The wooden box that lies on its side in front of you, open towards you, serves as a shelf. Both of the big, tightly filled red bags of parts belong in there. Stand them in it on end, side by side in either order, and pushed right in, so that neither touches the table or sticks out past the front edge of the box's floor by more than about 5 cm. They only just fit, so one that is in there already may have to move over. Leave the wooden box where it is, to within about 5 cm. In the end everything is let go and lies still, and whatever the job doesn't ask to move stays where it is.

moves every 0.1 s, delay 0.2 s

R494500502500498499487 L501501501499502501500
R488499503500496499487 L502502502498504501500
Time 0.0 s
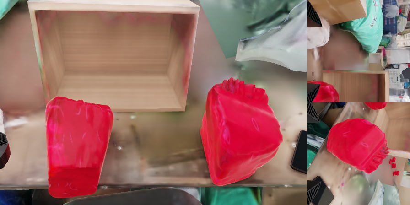C551 R597659336457560568585500553094e606659228 L417660355490529595599503510095e433686235

R485499504501495499489 L502502502497505502500
R485499505501495499495 L501502502497504502500
R485499505500495498500 L501502502497504502500e478494503
R485498505500495498500 L502502502497505501500e476493502
R488498503501496499500 L497501502498503502500
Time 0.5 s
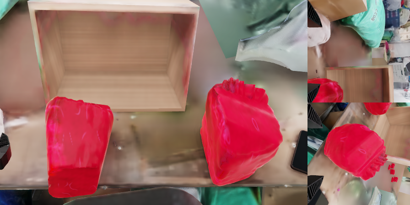C551 R591658338454560565581498559081e608659230 L419661356497533594600505502095e428685236

R488499503501496499487e506494501 L498501502498503502500
R486499504500496499487e508493502 L501502502498504501500
R486500504500495498490 L501502502498504502500
R486499504500495498500 L501503502497505502500
R485499504500495499500 L503503502497505502500e479491504
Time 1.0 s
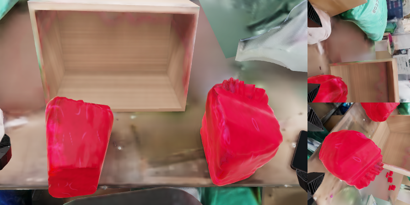C551 R585658340451561562576496565071e611657232 L419662357502537593600508494095e419682238

R485499504501495499500 L502502503497504502500e479490503
R488499503501496499500 L498501502498503501500
R488499504501496499487 L498501502498503501500
R486499505500496499487 L501502502498504502500
R485499504500495498490e510491508 L502502503498505502500
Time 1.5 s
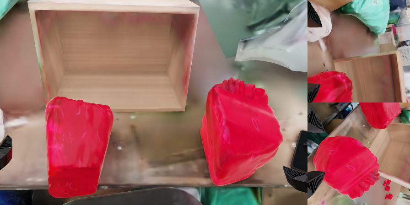C551 R578658341447561559571494570068e614656236 L421663357509541591598510486095e411679239

R485498504501495498500e510490506 L503502503497505501500
R487500504500495498500 L502502502497505502500
R486500504500495499500 L503502502497505502500e479486502
R489499504501497499500 L502502502498503501500e482487500
R489500504501497499488 L499501503498503502500
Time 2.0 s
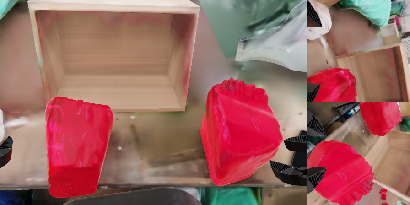C551 R571657343444563555565491576057e618653241 L422664358516546587596512477095e404675241

R486500504500496499488 L502502502498504502500
R485500504500495499491e509491510 L502502502498505501500
R486500505501495499500e509489510 L503503502497505501500
R487502505500495498500 L501502503497505502500e482483504
R486502504500495498500 L503502502497505502500e481481503
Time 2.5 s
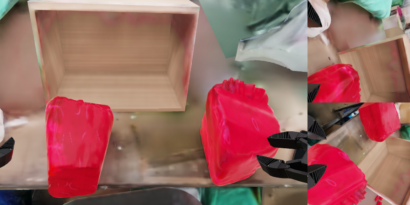C551 R564657346442563552559489580046e620651246 L423665359521550584594513469095e397669242

R489500504500497499500 L499502502498503502500
R489501504500497500490 L501502502498503501500
R488501505500496499490 L502502502497504501500
R487502505500496499493 L502502502497505502500e485482504
R486502506501496499500 L502502502497505502500e484480503
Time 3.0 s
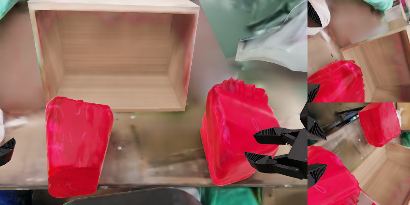C551 R558658348440564548553488584041e623648251 L424666360526554580591514461095e390662243

R486502506501495499500e507489513 L500503503497504502500
R486502505500495498500e508487514 L502502503498505502500
R491503503499497498500 L502501502499504502500
R490502504500497499492 L501502502498503501500
R489502506500497499492 L502502502497504501500
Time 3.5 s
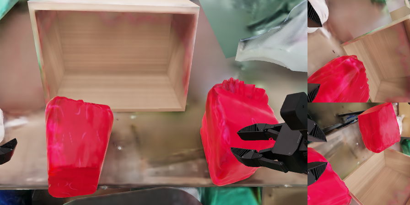C551 R552659350438565544546486587036e626644258 L426667361531559575587515453095e384655245

R487503506500496499494 L501502503497505502500e490482506
R487503506501496499500 L502501503498505502500e490482505
R486503506500496499500 L501502502497504502500
R486503505500496499500 L502503502497504502500
R491502505500497499500 L500501502498503502500
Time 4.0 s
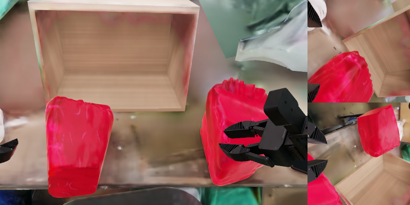C551 R545660353437566540541484590029e627641264 L427668362535563569582514445095e381648248

R490503504500497499493 L501501502498504501500
R489503506501496499493 L502502503498505502500
R487504506500496499495 L501502503498504502500
R488504507500497499500 L502502502498504502500
R488504507500496499500 L501502503497505502500
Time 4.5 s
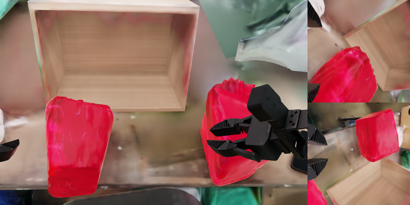C551 R539661355435567536534483592023e628636271 L428669363538567564577514438095e379644251

R488504506500496499500e503479515 L502502503497505502500
R492503505500497499500 L500500503498503501500
R492504505500497498494 L501501502498503501500
R490505506500497499494 L501501502498504502500
R489505507500497499500 L502501502498505502500
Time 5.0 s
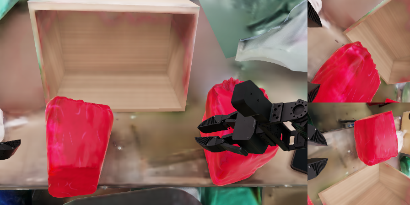C551 R534663358434568532528482594022e629626278 L429670364541571557572513432095e379641255

R489506507500497498500 L502502503498505502500
R490506507501497498500 L501502503497504502500
R493508507500497497500e487434520 L502502502497504501500
R496510504499498497500e488464516 L502501502498503501500
R493507505500497499495 L502502502498504501500
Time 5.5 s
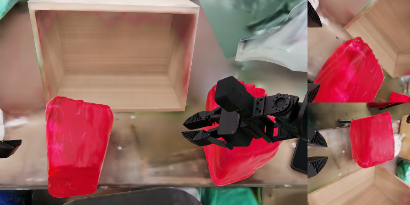C551 R527664361433568529522480596017e628603287 L430671364544574550566512425095e379638259

R490506506500497499495 L502501502498505502500
R490507507500497498500 L502502503498505502500
R489506506500497499500 L503501503498505502500
R489506507500497499500 L502502503497504502500
R488506507500497499500 L502501503497504501500
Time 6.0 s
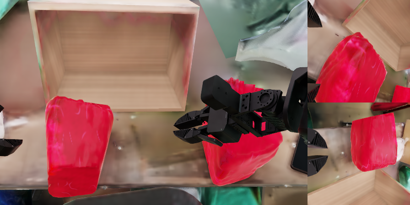C551 R522668364433570526516480597012e621590295 L431672365546578544559510420095e379636263

R491505506500497499500 L502501502498504501500
R492505505500497499500 L502502502498504502500
R490505506500497499500 L503502502498504502500
R488505507500497499500 L503501503498504501500
R488506507500497499500 L502501503498505501500
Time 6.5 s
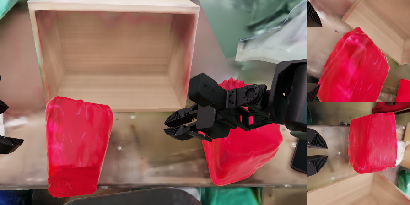C551 R517670367433571522511479597012e615586303 L433673366546581536553508415095e380634267

R488506507500497499500 L502502503497505502500
R488506506500496499500 L502502503497504502500
R491504505500497499500 L502501502498503501500
R491504505500498499495 L501501502498504501500
R489505506500497499495 L502502502498505502500
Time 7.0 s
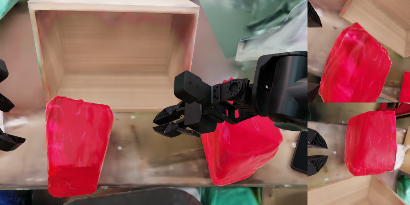C551 R511673370433572519505479598012e607584310 L434674367547583529545505411095e382632271

R487505507500496499500 L502502503498504502500
R488506507501496499500 L502502502497504502500
R488505506501497499500 L502502502497505502500
R490505505500497499500 L502501503498504501500
R490504505 L501501503498503501500
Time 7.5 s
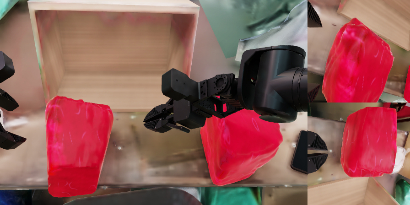C551 R505675373433573516499478598005e601584316 L435675367547586521538502407095e384631275

R494503504
R494502503500498499495 L501501501499502501500
R493502504500498499495 L501501501499503501500
R492502504500498500500e495506506 L502501501499503501500
R494503503500498500500e497506505 L501501502499502501500
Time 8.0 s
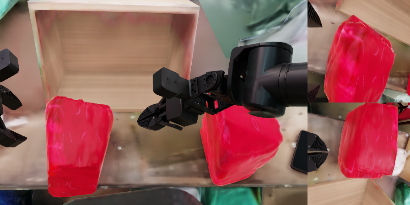C551 R502677375434574514495478597001e597585319 L436676368546587516533500406095e385630278

R495503503 L501501501499502501500
R495502502500498499500 L500501501499502501500
R494501502 L500501501499502501500
R495501503 L501500501
R495502502 L501500501499502500500
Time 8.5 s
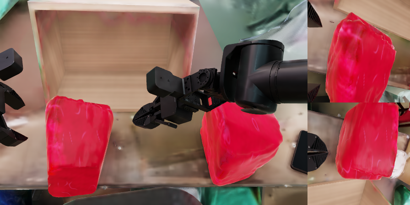C551 R499678377434575512492478597000e594586322 L436677368545588512529499404095e386629280

R496502501500499500500
R496501501 L500501501
R497501501 L501501501499501501500
R496501501500498500500
R496501501 L501500501499502500500
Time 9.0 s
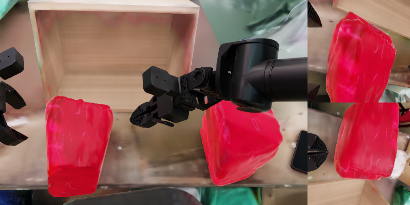C551 R498679378434575511491478597000e592587323 L436677369545588511527498404095e387629281

R497501502
R497501501
R497501501 L501501500499502501500
R496501500500499500500
R496500501
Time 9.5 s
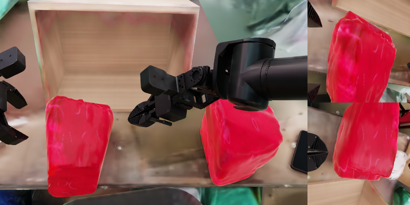C551 R496680378434575510490478597000e590587324 L436677369545589509526497403095e388628282

R496500501 L500500501499501501500
R497501501500499500500 L501500501
R497501500 L501501500
hold
hold
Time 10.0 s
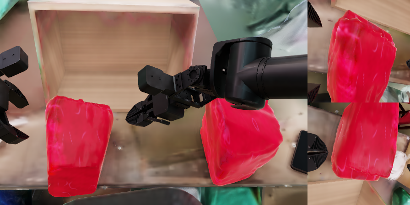C551 R495680379434575510489478597000e589588325 L437677369544589507524496403095e389628283

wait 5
R497505499 L501505500
R495511499 L502511500
R494514499 L503515500499501500500
R494513499 L503515499
R494512499 L503514499
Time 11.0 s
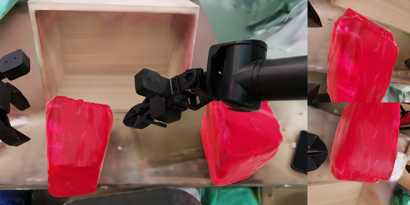C551 R493683378434575509488478597000e587589326 L437680369544589507523496403095e389629283

R494513499499499500500 L502514499
R494513499 L503514499
R494513499 L503515499
R493513499 L503515499499500501500
R494513499 L502514499
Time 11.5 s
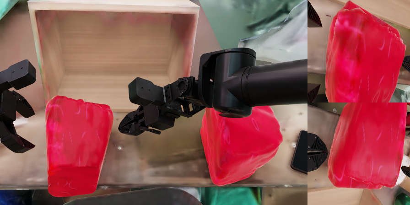C551 R490689378434575508487479597000e584593328 L439687369544589506523495403095e390632284

R491510498 L506512501
R488507498e495509504 L509511501
R486505498e494508504 L512511501
R489504499 L509509500
R490501499 L510505500
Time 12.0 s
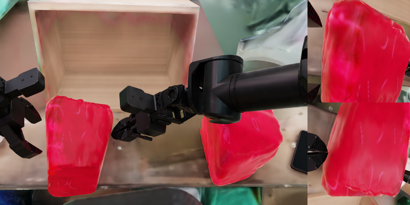C551 R485695376434575508487479597000e580596330 L442693369544590505523495403095e392634285

R486497498 L512502502
R483495497 L516501502
R480493496 L519501502
R477491494500498503500 L523500501
R474489491500498504500 L526500500501503498500
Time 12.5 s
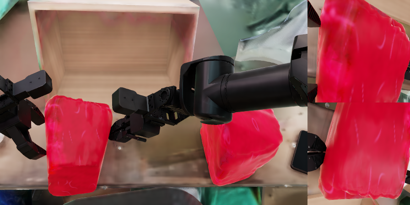C551 R483696377436577509489479597000e578597332 L444695370542591506525494403095e394636286

R473488491500497504500 L528499500501504498500
R500500500500500500500 L500500500500500500500
R500500500
R501497498 L499498498
R502496498 L500497498
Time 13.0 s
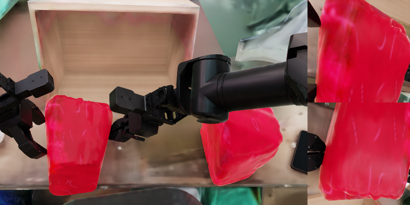C551 R483697378438578510490480597000e576597332 L444695370541591505527494404095e394635287

R501497499 L501498498
R500498500 L502498499
L502499500
L502499500
R499498500 L503499500
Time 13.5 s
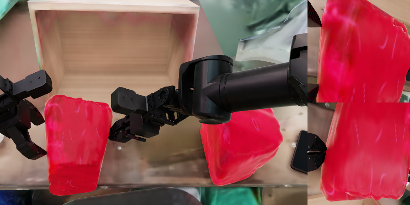C551 R483697377437577509490480597000e577597332 L443695370541591506527494404095e394635286

R498498500 L504499500
R497498500 L504499500
R496498499 L505499501
R495497499 L505500501
R494497499 L506500501
R493497498 L506500501
R492496498 L507499501
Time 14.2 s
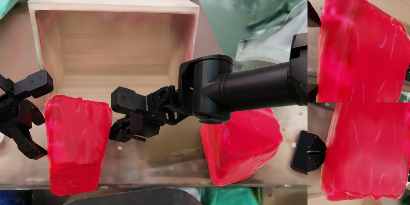C551 R483697378437577510490480597000e577597332 L444695370541591506527494404095e394635286

R491496498 L508499501
R490495498 L508499501
R491495498 L508499501
R491495497 L507500500
R491495497 L507500500
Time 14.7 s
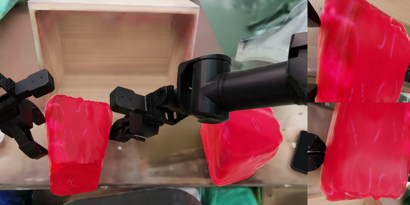C551 R483697378438578510491480598000e576597332 L444695370541591506528493404095e394635287

R491495497 L507499500
R491495497 L507499500
R491495497 L507500500
R491495497 L507500500
R491495497 L507499500
R487493497 L509500501
R484491496 L511500501
R483490496 L512500501
R483484496 L512493501
R483477496501498502500 L512486501
R483470495500498503500 L511480500
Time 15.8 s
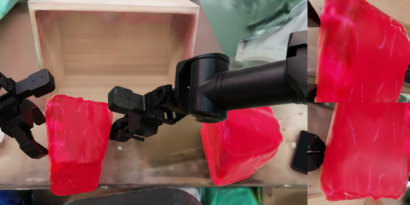C551 R483697378440579511491480598000e576596332 L445695370541591506529493404095e394635287

R482466494500497504500 L511475500
R481473494501497504500 L510482501
R482481495501497504500 L510489501
R482486493500497504500 L510494499
R482486493500497504500 L510494500
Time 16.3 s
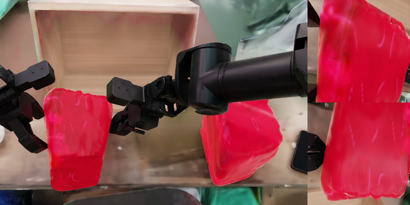C551 R484691379441580511491480598000e576592331 L445689371540592506529494404095e394633288

R482486494500497505500 L510494500
R482486494500497505500 L510494500
R482486494500498504500 L510494500
R482486495501498504500 L510494500
R482486495501497504500 L510494500
R482486494501497504500 L510494500
R482486495501497504500 L510494500
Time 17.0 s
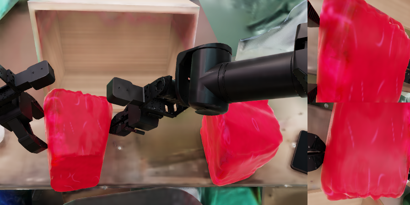C551 R484691378441580511492480598000e576592330 L445689370540592506529493404095e394633288

R479481495503497505500 L515492498502503498500
R476475496505498505500 L519490496504505498500
R477477495504498505500 L519492496503505498500
R477473493510498506500 L517490496509506498500
R477468492517499506500 L517486497516507498500
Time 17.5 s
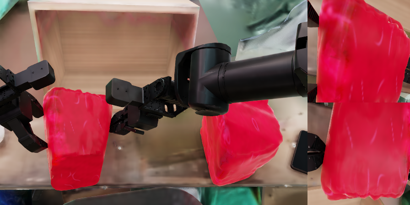C551 R483690379441580514492477597000e577590330 L445688371539592508529496404095e393633286

R478465489519499505500 L517482496519508497500
R480465488519499505500 L519481495519509497500
R480466488519499505500 L520480495519509498500
R480467489519498505500 L520480495520508498500
R480470489520498504500 L520483496520509498500
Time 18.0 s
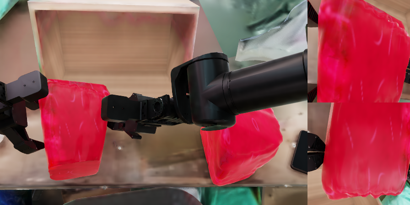C551 R482681379441570540498450586000e580585328 L444682372539586533525524406095e386635276

R480473489520499504500 L521485496519509498500
R480477490520498504500e493505504 L521488495519509498500
R480479491520498504500e491509507 L522489496520509498500
R479481491519499505500 L521490496519509497500
R478482492520498504500 L521491496519509497500
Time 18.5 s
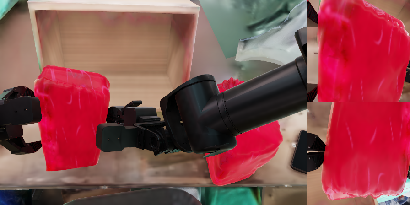C551 R483674379443552564503423564000e578585328 L444676375539571559519556420095e380637263

R479486492520498504500 L521493497519508498500
R479488493520499504500 L522495497519508498500
R480491493518498504500 L522497497518508498500
R480492494516498504500 L521498497515508497500
R480490494514497504500 L522497496512508497500
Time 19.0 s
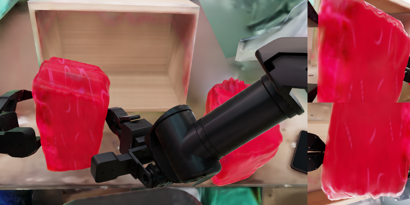C551 R482672380447526581507406535000e570592332 L443674378542548577514581443095e377639254

R481491494511497503500e490521505 L522497495510507498500
R481491494510497503500e494522504 L522496495509507498500
R481489495509497505500 L523495495508507497500
R482488496509497505500 L523494496508507497500
R482488495509497504500 L523494496507506497500
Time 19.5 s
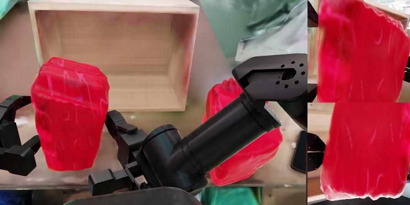C551 R482674380449511585507402517000e565603335 L442675380544534583511590458095e378641252

R482489494508497503500e498519501 L523495495506506497500
R482489494507497503500e501520500 L523495495506506497500
R483489495506497505500 L523494494507507497500
R483488495507497505500 L524493494507507498500
R484488495507497504500 L524493495506506498500
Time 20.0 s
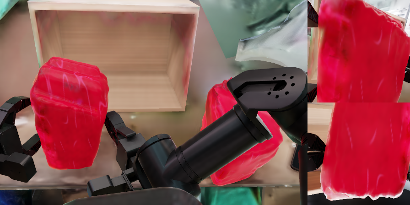C551 R481675380450502587507400507000e564611335 L442676381546525585510594467095e379643252

R483488495507497503500e501520499 L523494495506506497500
R483488495508497504500e504524498 L522494495506506497500
R484489494507497505500 L524494494506507497500
R485489495507497504500 L524494494506507497500
R484488495506497503500e501516497 L524493494505506498500
